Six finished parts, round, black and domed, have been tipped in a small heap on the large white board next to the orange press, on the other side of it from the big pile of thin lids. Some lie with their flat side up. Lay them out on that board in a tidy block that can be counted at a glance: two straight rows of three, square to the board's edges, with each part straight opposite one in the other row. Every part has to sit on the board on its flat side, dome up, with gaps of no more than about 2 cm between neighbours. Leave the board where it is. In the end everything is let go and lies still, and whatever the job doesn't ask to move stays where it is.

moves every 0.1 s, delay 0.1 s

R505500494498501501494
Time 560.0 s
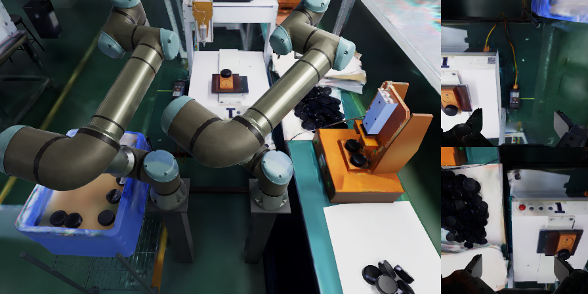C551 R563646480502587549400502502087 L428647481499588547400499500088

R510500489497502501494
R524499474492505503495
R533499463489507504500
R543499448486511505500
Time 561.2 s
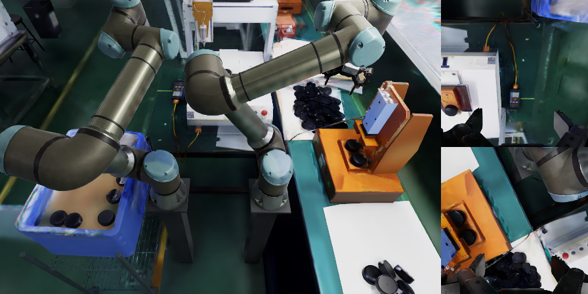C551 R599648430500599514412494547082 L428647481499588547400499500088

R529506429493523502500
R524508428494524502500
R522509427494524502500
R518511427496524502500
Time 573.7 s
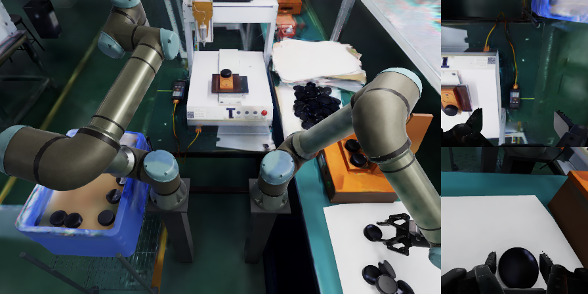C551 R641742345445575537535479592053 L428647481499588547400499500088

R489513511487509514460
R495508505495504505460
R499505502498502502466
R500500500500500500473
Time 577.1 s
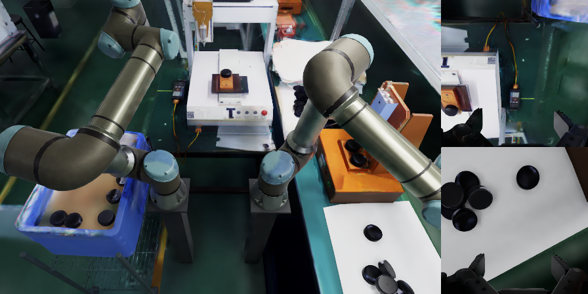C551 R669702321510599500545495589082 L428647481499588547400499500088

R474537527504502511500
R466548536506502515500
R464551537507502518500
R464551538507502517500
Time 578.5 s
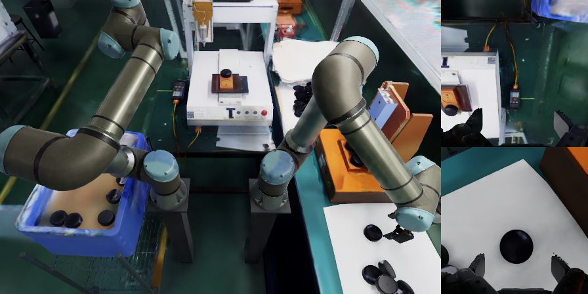C551 R647732344478597513549500587082 L428647481499588547400499500088

R493531504
R491540505
R490541505
R492535504
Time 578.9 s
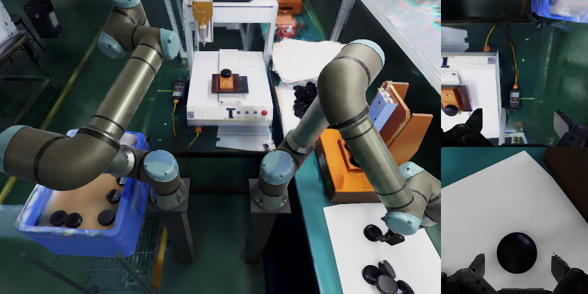C551 R645743345479597513550500587082 L428647481499588547400499500088

R495523503
R496516502
R498506501500500500460
R498504501500500500460
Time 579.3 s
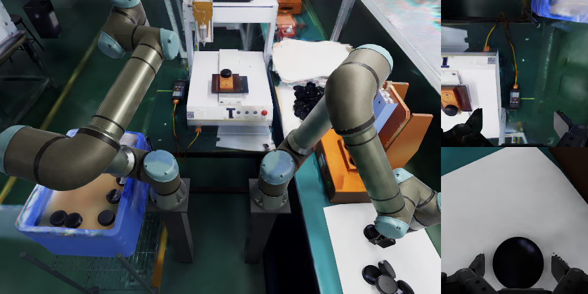C551 R644751346479597513550500587082 L428647481499588547400499500088

R499501500500500500460
R499501500500500500460
R499501500500500500460
R499501500500500500460
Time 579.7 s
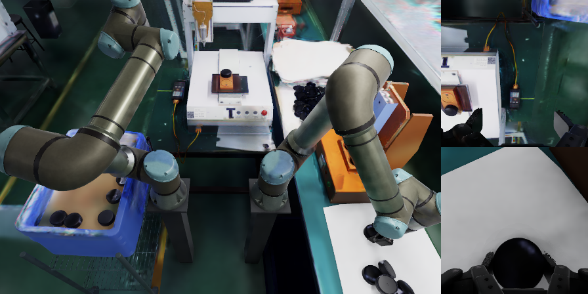C551 R643752346479597512550500587062 L428647481499588547400499500088

R499497500500500501460
R499493500
R499482500
R500473500500499499490
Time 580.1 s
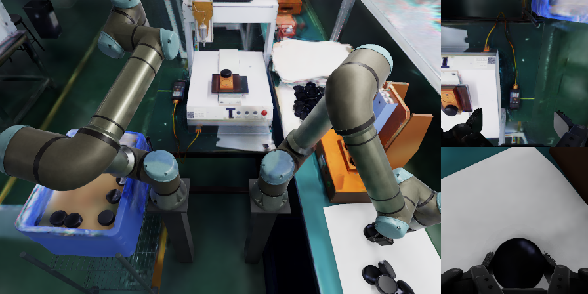C551 R643750346477597513550500587062 L428647481499588547400499500088

R495473503500497499490
R489479505500496498490
R488495505500497499490
R491507503
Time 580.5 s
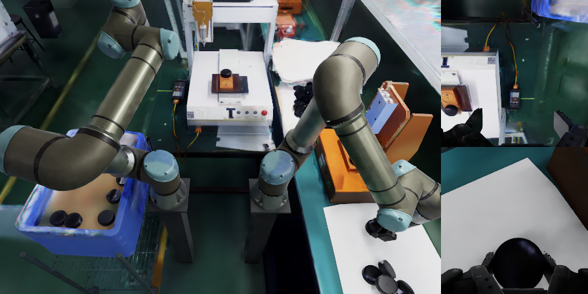C551 R641742347478597512547500588062 L428647481499588547400499500088

R496510502
R498505501
hold
hold
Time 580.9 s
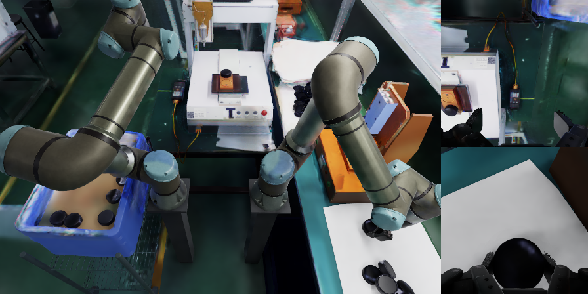C551 R639744348479597512546499589062 L428647481499588547400499500088

R500505500
R500510500
R500516500
R499519500
R499515500
R499510500
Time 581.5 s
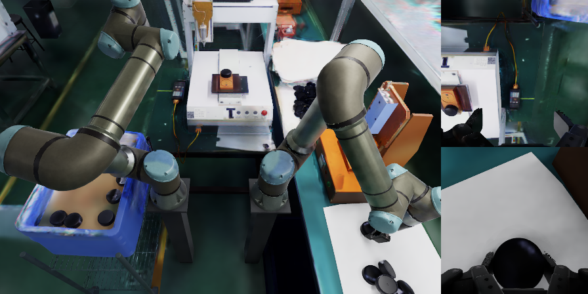C551 R639749348479597512546499589062 L428647481499588547400499500088

R500504500500499500514
R500503500500499500508
R500502500500500500508
hold
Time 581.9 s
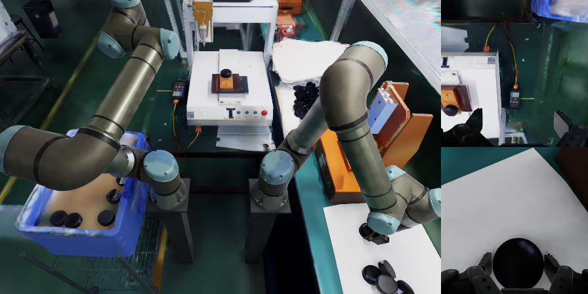C551 R639751348479597512546499589068 L428647481499588547400499500088

hold
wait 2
R500494500
R501487499
R505474493497499500500
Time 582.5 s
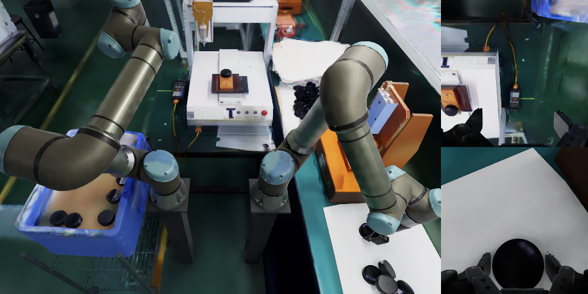C551 R639750348478597512546499589069 L428647481499588547400499500088

R508467487495498499500
R512467469489496498513
R514473454486495498513
R516480442482493498512
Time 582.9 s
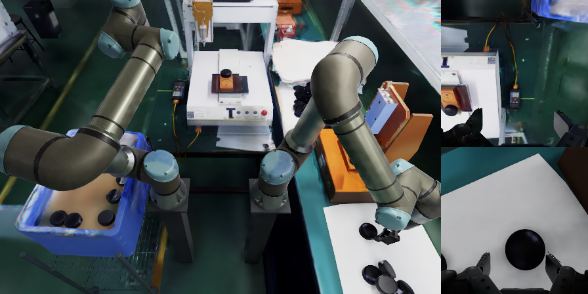C551 R642740341479598503544506590076 L428647481499588547400499500088

R515483440480492498500
R515486440479492498500
R515486439480493499500
R514487444483494500500
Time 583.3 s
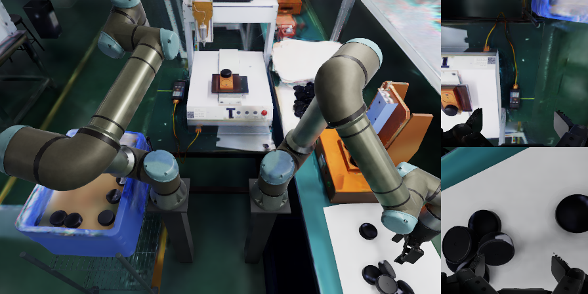C551 R648734319483596477536528589082 L428647481499588547400499500088

R512488449486495500500
R509491464491496500500
R507494475495498500500
R503497489
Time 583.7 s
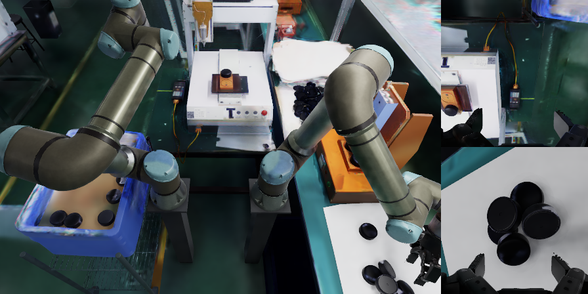C551 R652730303485591461531542586082 L428647481499588547400499500088

R502499494
hold
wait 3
R499506497501499500500
R498513496501498500500
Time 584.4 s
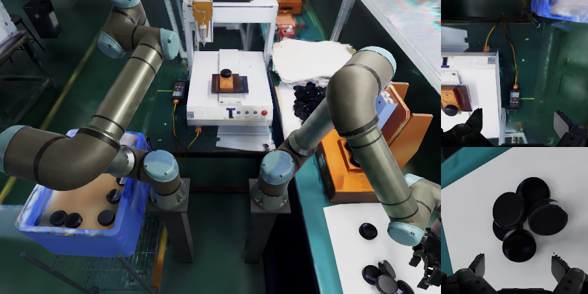C551 R652730301485591460530542585082 L428647481499588547400499500088

R496528492503494501500
R495538489503491502500
R494539487503493502500
R495533489501497501500
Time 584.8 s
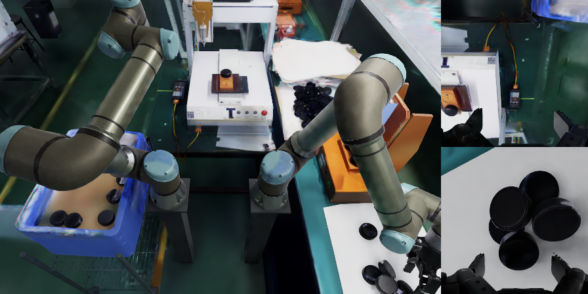C551 R651740297487591462523540589082 L428647481499588547400499500088

R496522492
R497515495
R498507498501500500460
R499504500501500500460
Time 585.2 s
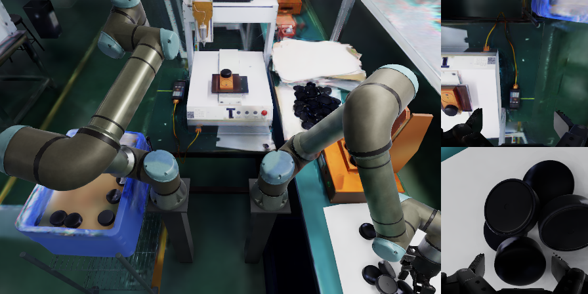C551 R650747294487592462522540589082 L428647481499588547400499500088

R500502501501500500460
R500501501500499500460
R500501501500500500460
R500501501500500500460
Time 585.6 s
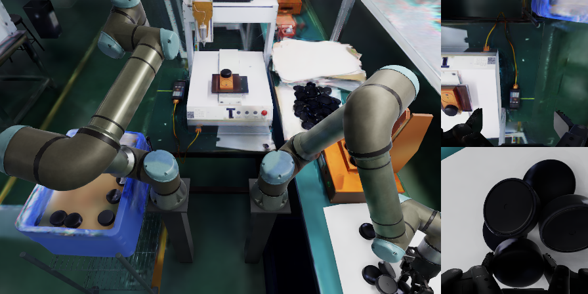C551 R650748294487592462522540589062 L428647481499588547400499500088

R500501501500500501460
R500496501
R500491501
R500479505503497500490
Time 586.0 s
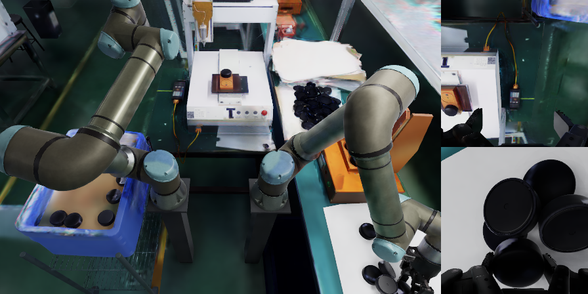C551 R650748294486592462521540589062 L428647481499588547400499500088

R503470508504494499490
R505472525509487499490
R508481540513481499490
R509490553517473497490
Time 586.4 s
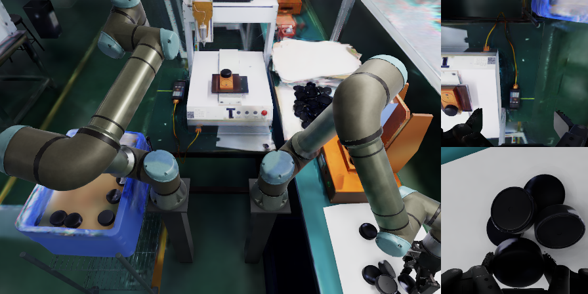C551 R650740298489594467515535593062 L428647481499588547400499500088

R510493555518470496490
R509496556518467493490
R510497554518467492490
R509500555516466490490
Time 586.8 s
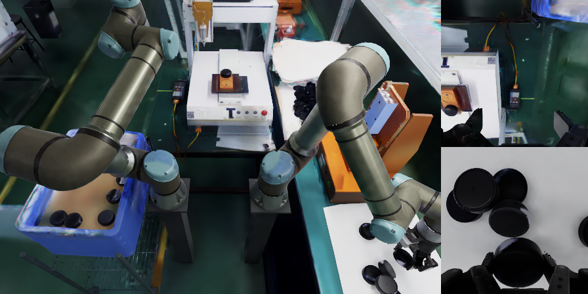C551 R654738320503599490476510597062 L428647481499588547400499500088

R510502555515467489490
R509509553512471488490
R508514548510476489490
R506516534505485492490
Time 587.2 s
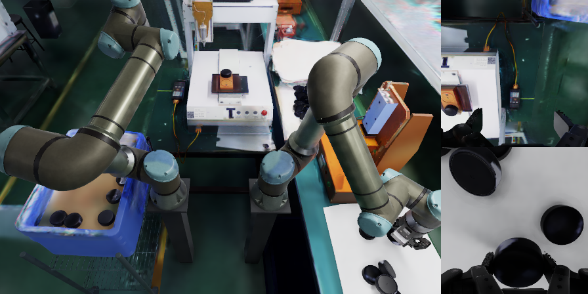C551 R657740340517598513441499581062 L428647481499588547400499500088

R504514522503491495490
R502508508501496498490
R500503503
hold
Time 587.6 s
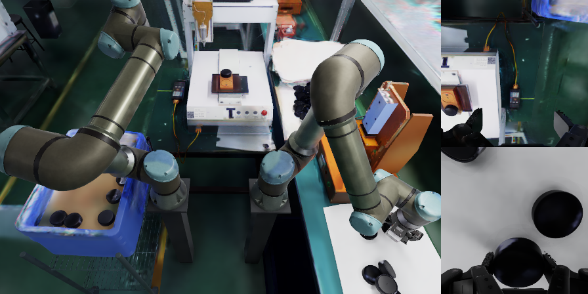C551 R659744348520596519432500574062 L428647481499588547400499500088

hold
hold
R500504499
R500509499
R500516499
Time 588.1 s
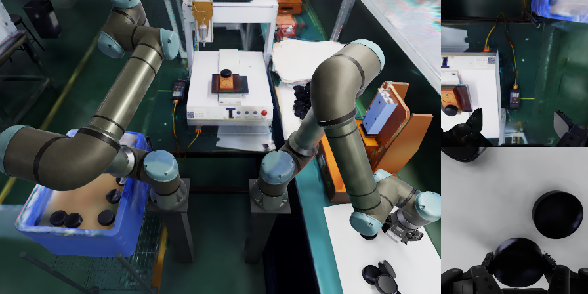C551 R659745348520596519432500573062 L428647481499588547400499500088

R500519500501500499490
R500515500
R500510500
R500504500500500500514
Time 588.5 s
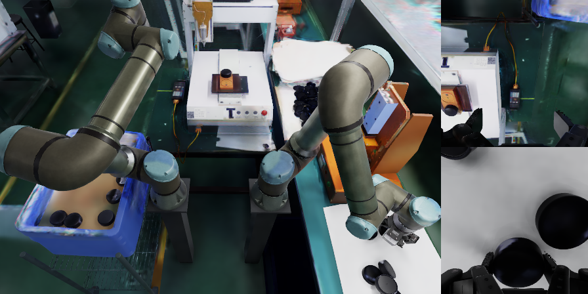C551 R659750347521596520432500573062 L428647481499588547400499500088

R499503500500500500507
R500501500500500500507
hold
hold
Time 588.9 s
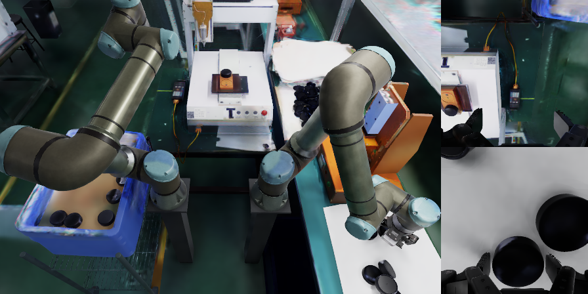C551 R658751347521596520432500573069 L428647481499588547400499500088

hold
hold
R499493499
R498486498
R494472490500502502500
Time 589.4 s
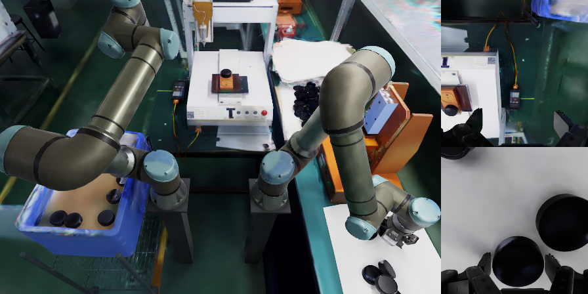C551 R658750347521596520432500573069 L428647481499588547400499500088

R491465483501504504500
R485464464503510508513
R480469450504513511513
R476474438505517514512
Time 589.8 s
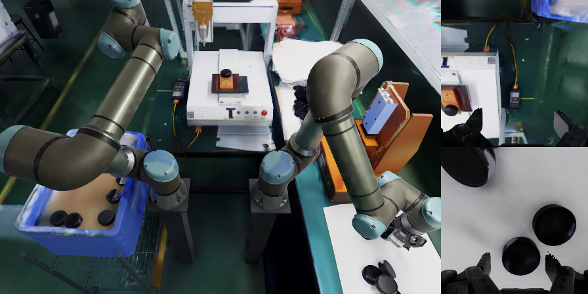C551 R655739339516597521438494578075 L428647481499588547400499500088

R476477437504517515500
R478482442504515513500
R480484447503512511500
R485489463502508507500
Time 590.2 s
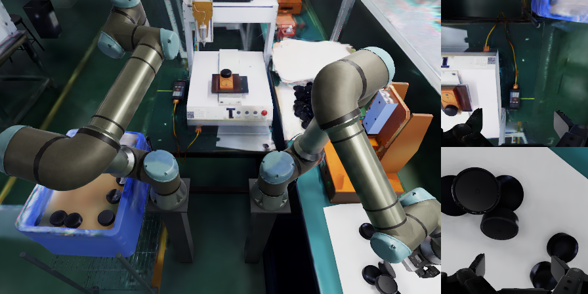C551 R646731317504597524456480588082 L428647481499588547400499500088

R489492474501505504500
R495497490
R498499495
hold
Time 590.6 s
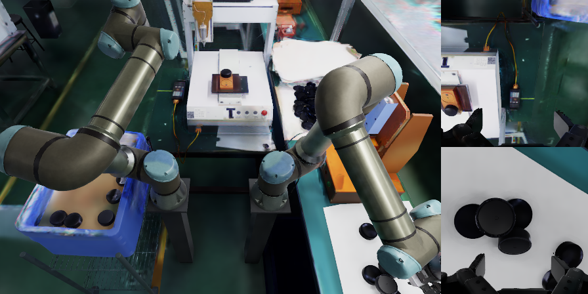C551 R643728308501597525462477590082 L428647481499588547400499500088

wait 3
R500507502498500501500
R500514503497500502500
R500529507494501505500
R499539508492502506500
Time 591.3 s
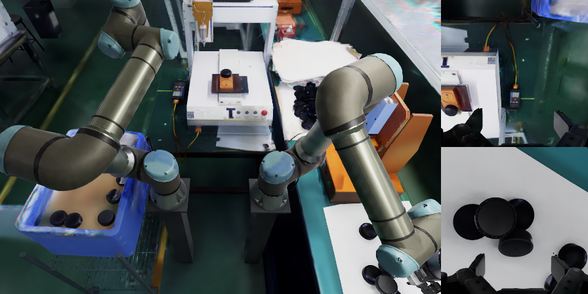C551 R643731309499598522463479590082 L428647481499588547400499500088

R498541509493501505500
R497536507496501503500
R498524504
R499517503
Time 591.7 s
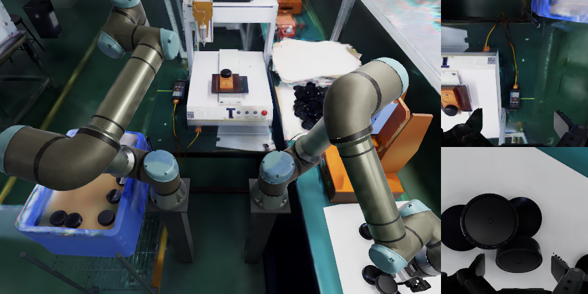C551 R643745311494599515465484592082 L428647481499588547400499500088

R499507502501500500460
R499504502501500500460
R499501501500500500460
R499501500500500500460
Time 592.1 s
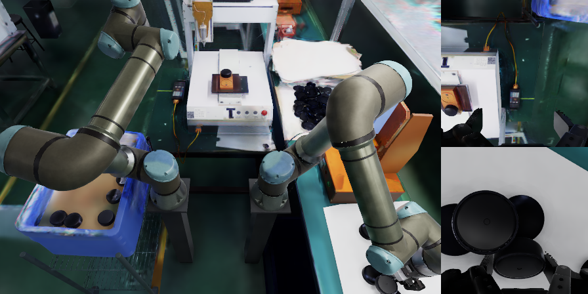C551 R643748312494599515465484592063 L428647481499588547400499500088

R499501500500500500460
R499501501500500500460
R499501501500500500460
R499497501
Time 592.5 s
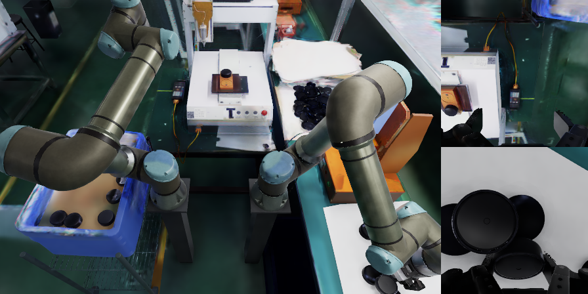C551 R643748312494599515465484592062 L428647481499588547400499500088

R499492501
R499483501499500503490
R500476499497500506490
R505474502492500514490
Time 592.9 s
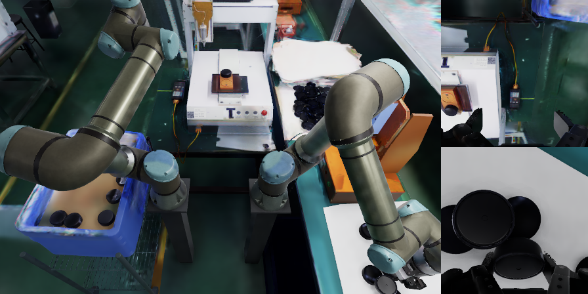C551 R642744312492599514465484592062 L428647481499588547400499500088

R509475505489500520490
R516480509485499527490
R518485510484500531490
R522491512482499533490
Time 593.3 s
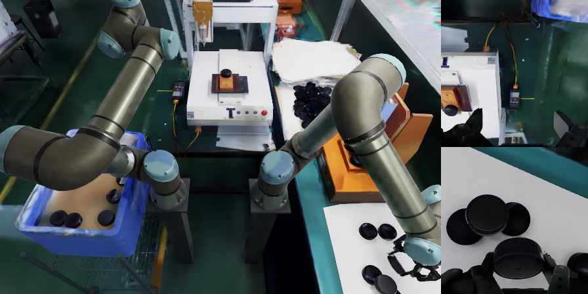C551 R646736314466594500468488594062 L428647481499588547400499500088

R523495512482499533490
R520505511484499528490
R517512509486499524490
R509515506491500516490
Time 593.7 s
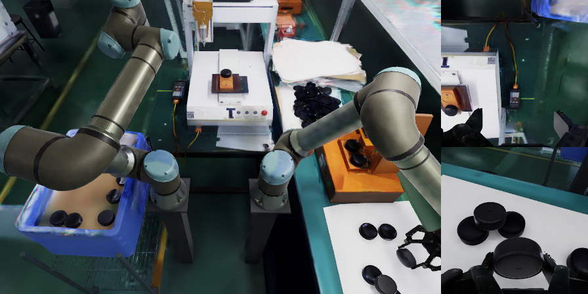C551 R654735318433572481470497595062 L428647481499588547400499500088

R506512503494500511490
R501507501498500505490
R500503500
hold
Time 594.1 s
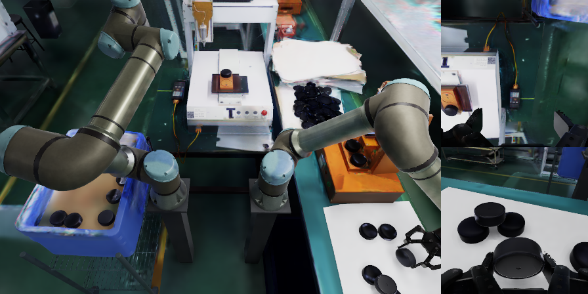C551 R656739319425561476470499595062 L428647481499588547400499500088

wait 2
R499505500
R499509500
R500516500
R500518500
R499516500
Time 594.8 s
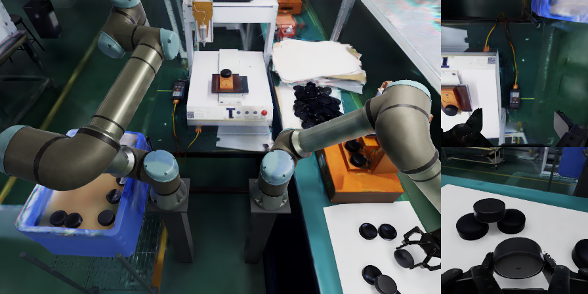C551 R656743319424561476469499595062 L428647481499588547400499500088

R499510500
R499505500500500499514
R500502500500500499514
R499501500500501500514
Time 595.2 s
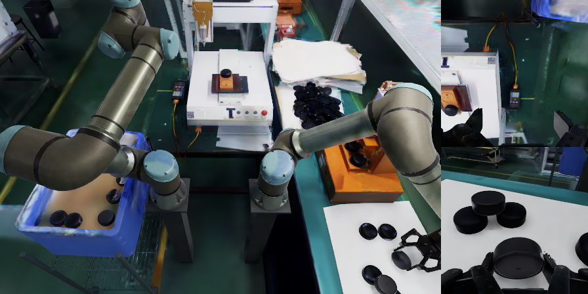C551 R656746319425561476469499595064 L428647481499588547400499500088

R500499500500501500508
hold
hold
hold
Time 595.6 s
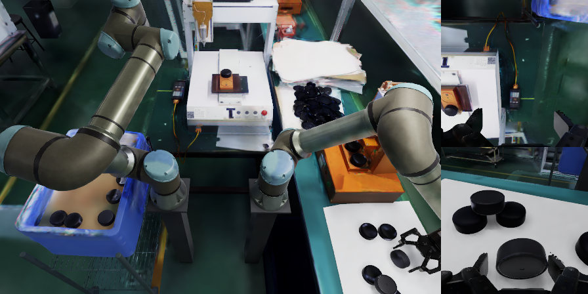C551 R656746319425561477470499595075 L428647481499588547400499500088

hold
R500499500501500496500
R500499500502500492500
R500499500506500481500
R500500501509500473500
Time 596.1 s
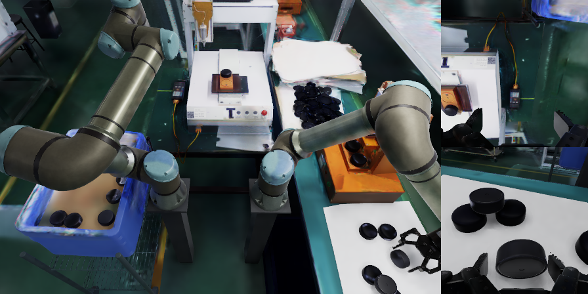C551 R656746319429567478470500595075 L428647481499588547400499500088

R500499501511499464500
R500500501512499461500
R500500500513500458500
R500500500513500458500
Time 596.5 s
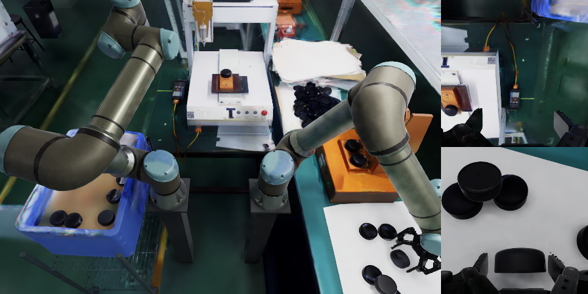C551 R656747320465593489469500595075 L428647481499588547400499500088

R501500501513500458500
R501500501513500458500
R502500501513500458500
R502500501513500458500
